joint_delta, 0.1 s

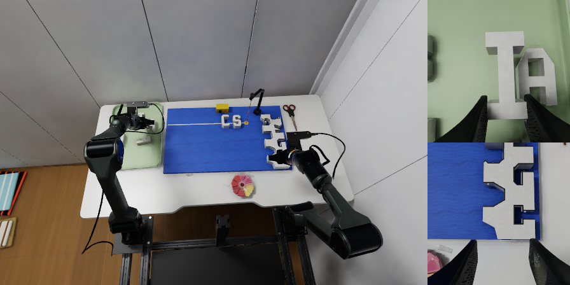R joints 8 58 -32 -10 42 14, 230 -298 175, 49 0 -87, 0 -100 0, 46. L joints 4 117 -72 -6 19 9, 483 329 79, 50 0 -86, -1 -100 -1, 30. Camera -169 14 1057, 47 -3 -88, -6 -100 0

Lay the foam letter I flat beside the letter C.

R500500500500500500499 L442493505570506379480
